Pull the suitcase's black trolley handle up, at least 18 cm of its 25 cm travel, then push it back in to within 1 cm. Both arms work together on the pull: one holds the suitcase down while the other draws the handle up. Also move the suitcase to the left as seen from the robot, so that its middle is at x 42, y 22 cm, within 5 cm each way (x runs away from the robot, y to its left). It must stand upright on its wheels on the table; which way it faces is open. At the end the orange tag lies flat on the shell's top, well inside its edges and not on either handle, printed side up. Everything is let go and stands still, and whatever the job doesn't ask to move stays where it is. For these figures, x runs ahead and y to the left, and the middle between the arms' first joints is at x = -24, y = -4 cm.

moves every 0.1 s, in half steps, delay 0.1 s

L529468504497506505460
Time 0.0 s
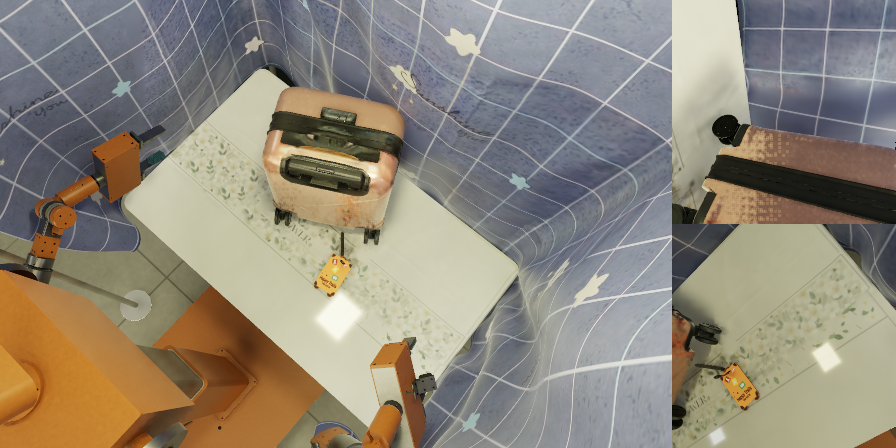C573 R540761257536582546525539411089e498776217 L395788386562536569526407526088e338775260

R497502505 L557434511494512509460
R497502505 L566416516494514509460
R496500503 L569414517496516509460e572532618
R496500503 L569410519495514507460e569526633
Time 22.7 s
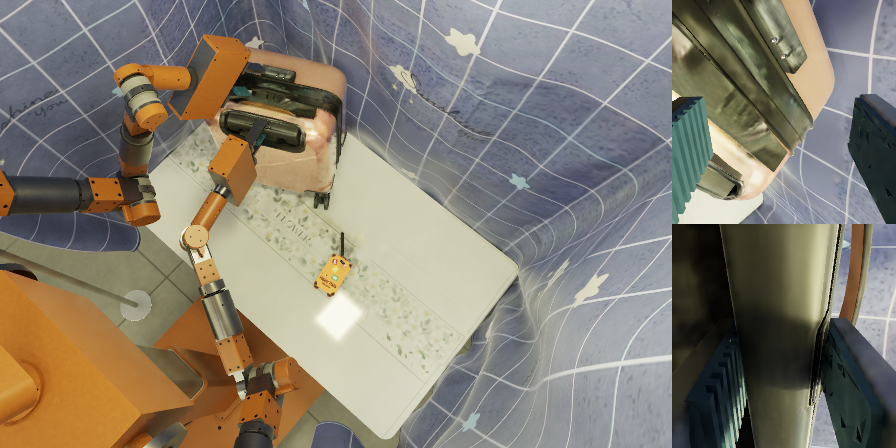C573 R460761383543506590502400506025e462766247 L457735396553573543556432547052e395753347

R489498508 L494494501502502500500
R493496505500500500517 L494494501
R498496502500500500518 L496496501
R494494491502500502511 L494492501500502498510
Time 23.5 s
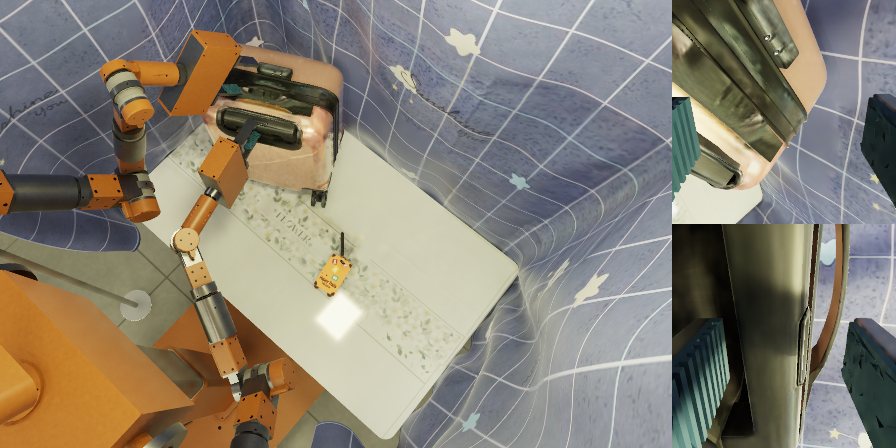C573 R455759381543506590503400506042e459767245 L453731396555572543555430545061e394752349

R493498485 L492492502
R490474467500500500518 L474472505504506497514
R485448442500502500518e481522463 L452452505505510495514
R485444434500502502537e478524460 L447442508506510491519
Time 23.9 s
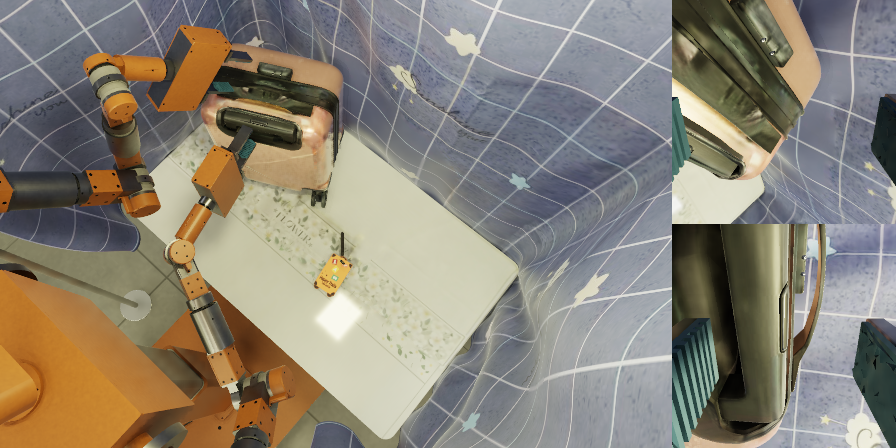C573 R453756374544506590501400507055e458769241 L449727396558570542556429542072e394750351

R485444434500500502528 L447442508506510491513
R493466463502500502519 L469464506505504495505
R498494492500500502507 L494488503
hold
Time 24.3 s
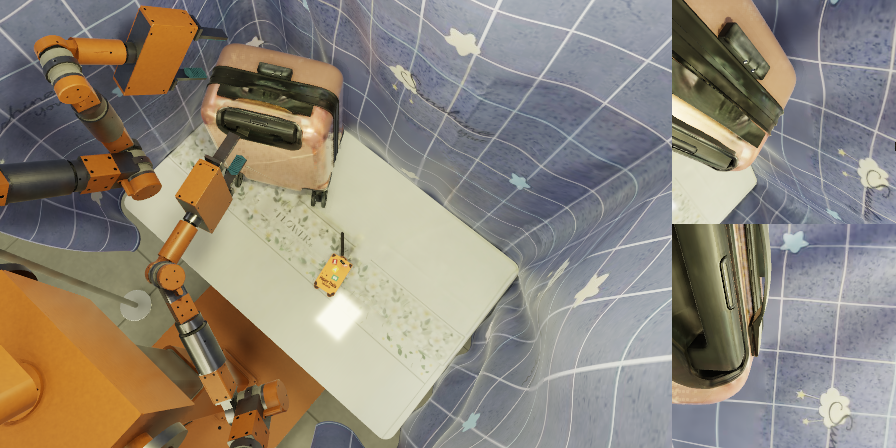C573 R450747363544507590502400506087e455773235 L440717398563565542554424536088e394746358

hold
hold
R508512498501500506500e499504494
R527548495499504525500e494510479
R553596488494510550500e483516465
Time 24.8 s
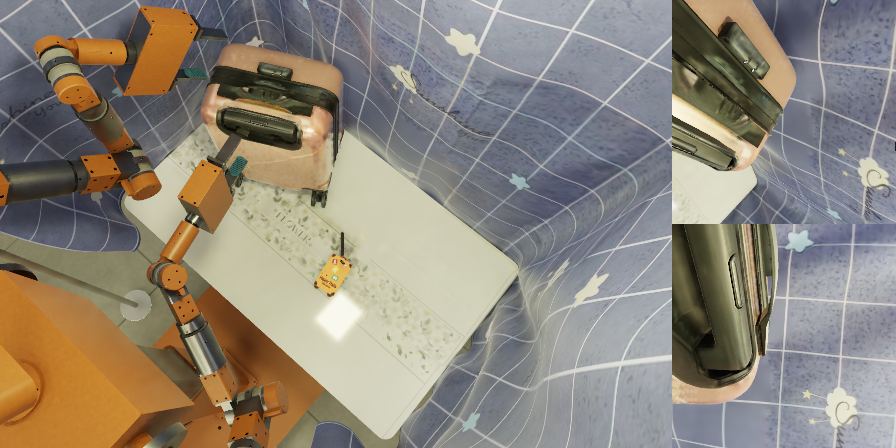C573 R451749363544509590508400506087e455773233 L440717398563565542554424536088e394746358

R570632474493516571500e475520448
R585664455496526584500e470524432
R590688431498534592500e465522423
R591702405498544596500e463520414
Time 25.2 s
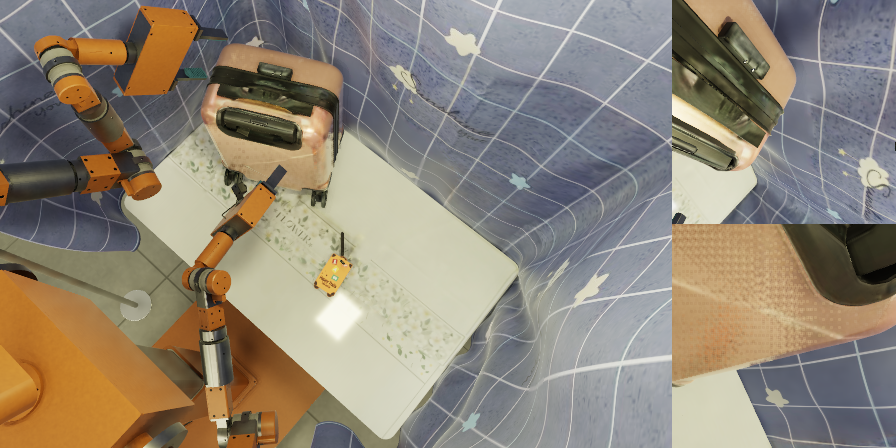C573 R467779356543536583561421503087e449777222 L440717398563565542554424536088e394746358

R591696384502552591500e463514416
R584684369504556583500e465510415
R573662363506556570500e468506423
R564634369505552556500e475502434
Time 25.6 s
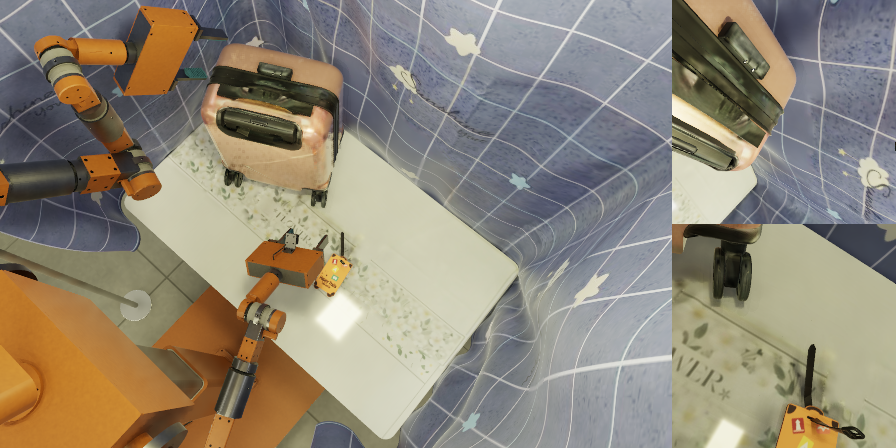C573 R485819332539562569592475470087e442781205 L440717398563565542554424536088e394746358

R548600391502542540500e480500449
R530556435500526522500e489498474
R508520476500508508500e496500489
R501504496
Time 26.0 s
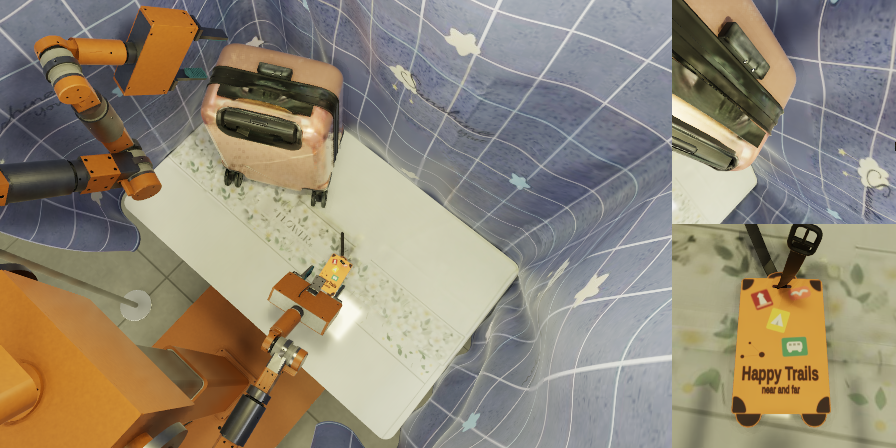C573 R494838312538571559585499447087e439781195 L440717398563565542554424536088e394746358

hold
hold
hold
R503518506e505500505
R509560517e520504519
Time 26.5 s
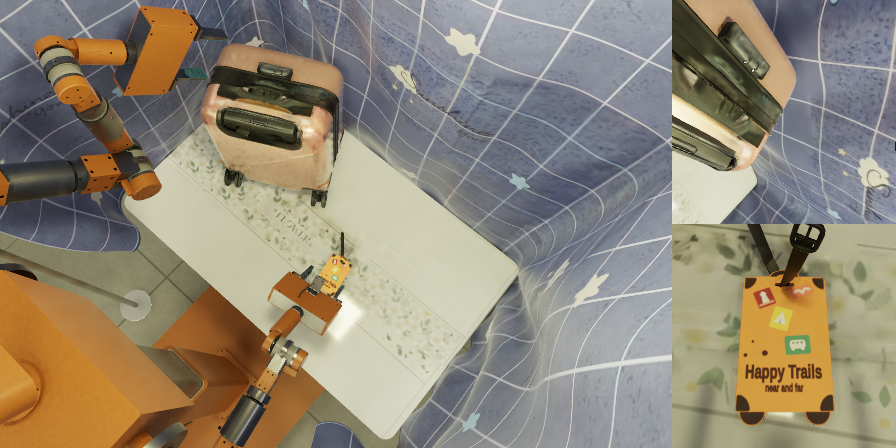C573 R494839313538571560585499447087e439781195 L440717398563565542554424536088e394746358

R514588522e534508526
R511570514e529506521
R505528505e512502510
R502506502
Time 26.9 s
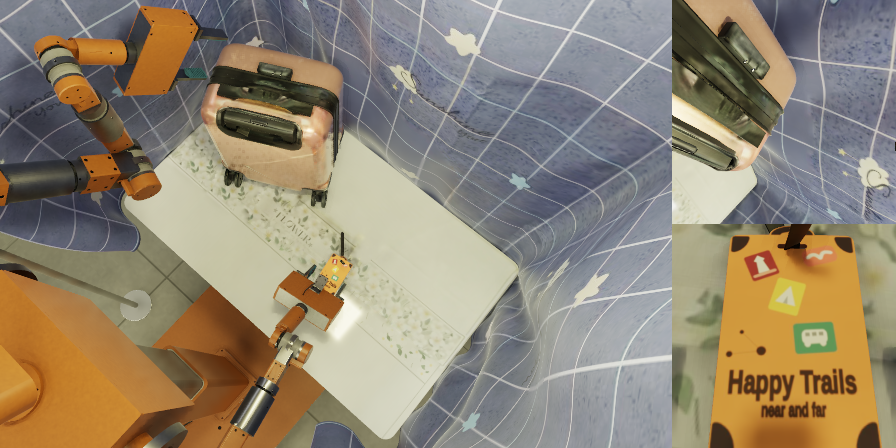C573 R496853316537571560585500447087e443782199 L440717398563565542554424536088e394746358

hold
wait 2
R500502500
hold
R500504500
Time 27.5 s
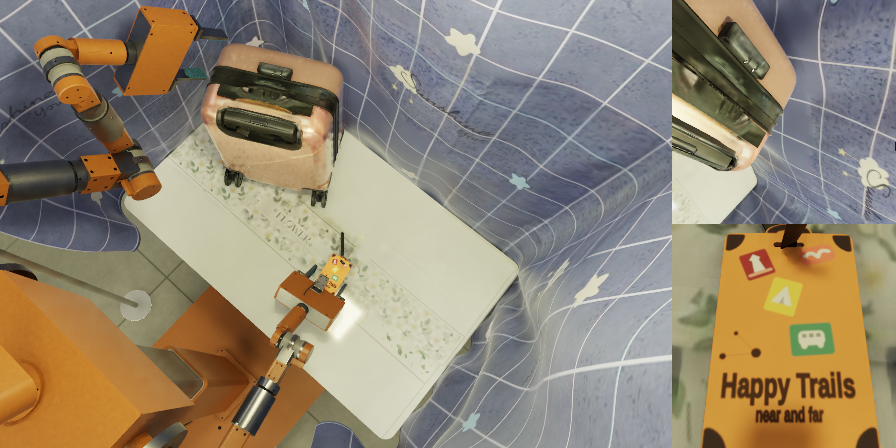C573 R496853316537571560585500447087e444782199 L440717398563565542554424536088e394746358

R500506500
R500506500
hold
R500502500
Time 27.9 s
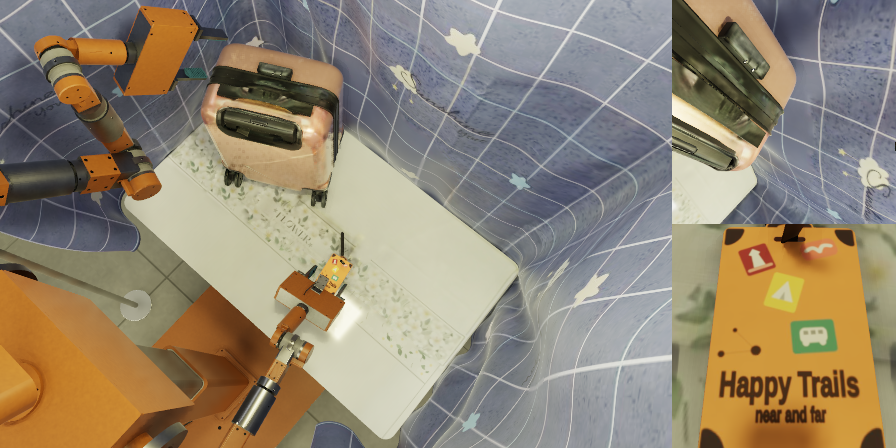C573 R496854316537571560585500447087e444782199 L440717398563565542554424536088e394746358

R500504500
R500506500
R500506500
R500506500
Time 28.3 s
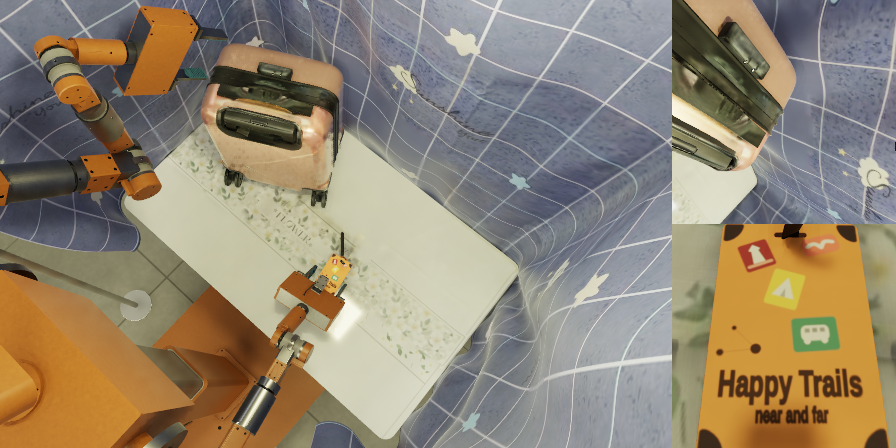C573 R496855316537571560585500447087e444782200 L440717398563565542554424536088e394746358

R500506500
R500506498
R500504500
R500506500
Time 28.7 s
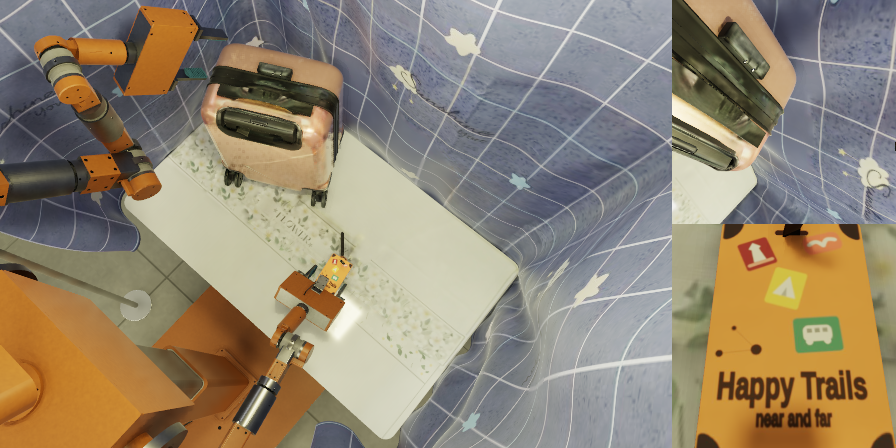C573 R496855317537570560585500447087e444782200 L440717398563565542554424536088e394746358

R500500500
R500500500
hold
hold
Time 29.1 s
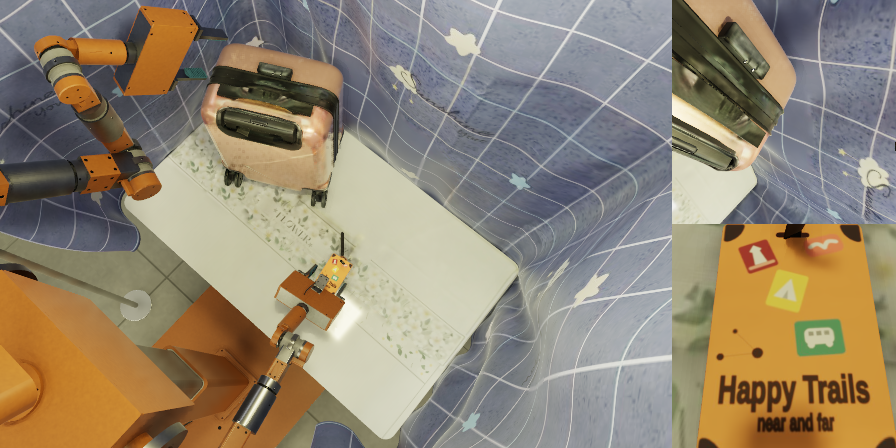C573 R496855317537570560585500447087e445782200 L440717398563565542554424536088e394746358

R500502500500500500466
R500502500500500500466
R500502498500500500476
R500500500500500500488
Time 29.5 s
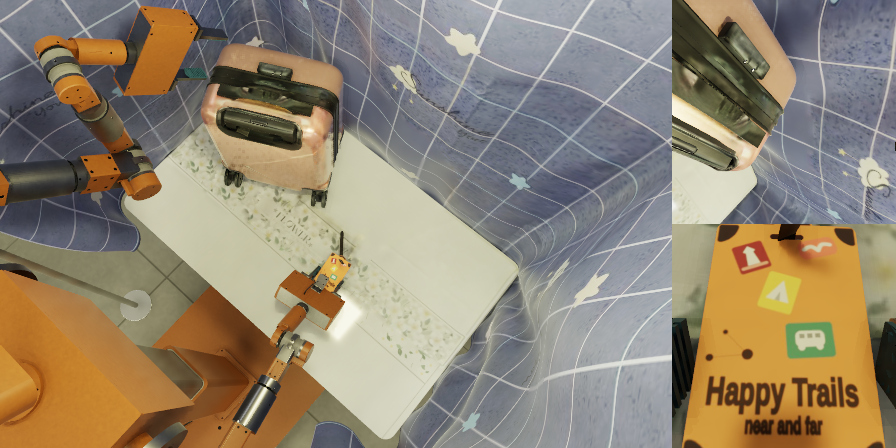C573 R496855317537570560585500447065e445782200 L440717398563565542554424536088e394746358

R500500500500500500490
R500500500500500500491
R500502498500500500491
R501452504
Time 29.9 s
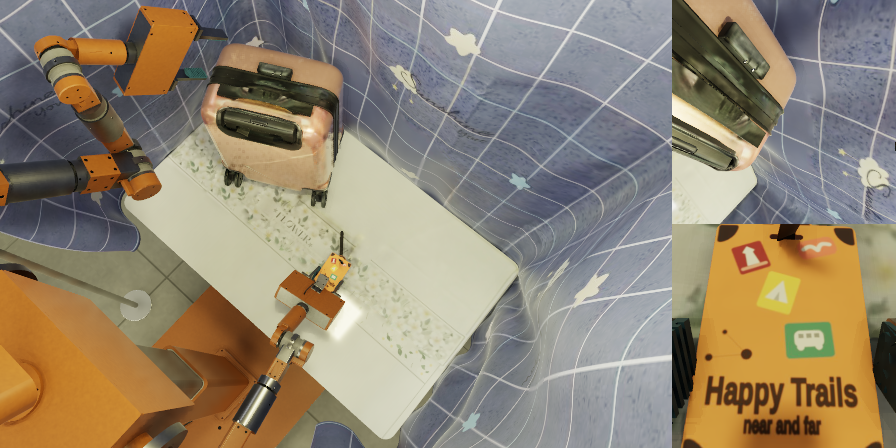C573 R496855317537570560585500447064e444782200 L440717398563565542554424536088e394746358

R501406506
R505388515502498500490
R508392519504496499490
R511392526506494497490
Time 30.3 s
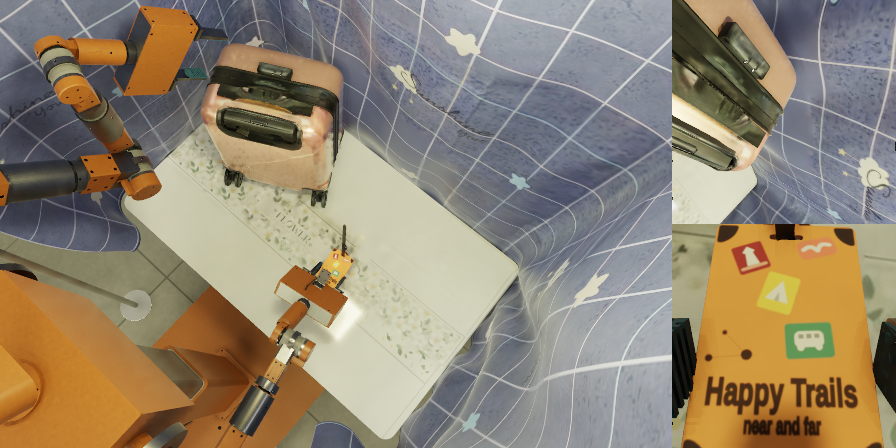C573 R498838318537571560585500448064e443782200 L440717398563565542554424536088e394746358

R514396532504492497490
R515396534504492497490
R515394534504492497490
R515394534504492497490
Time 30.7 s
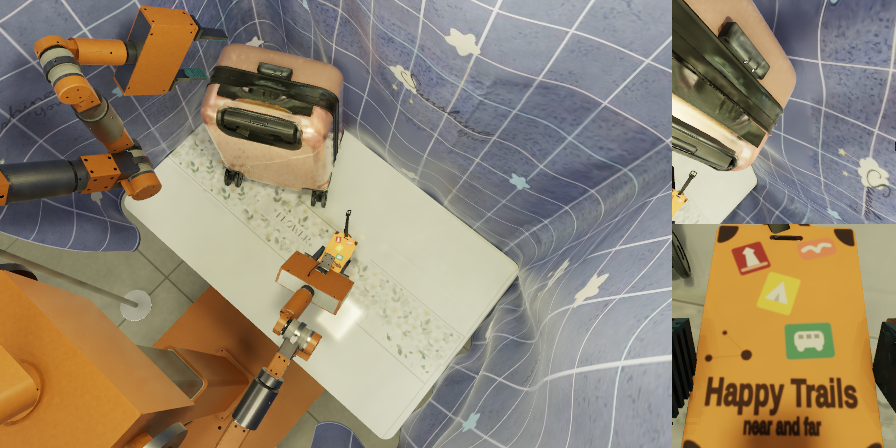C573 R500816324535569563588499453064e446781206 L440717398563565542554424536088e394746358

R515390536506494497490
R511390537506494499490
R507392537506492499490
R503390538506494497490
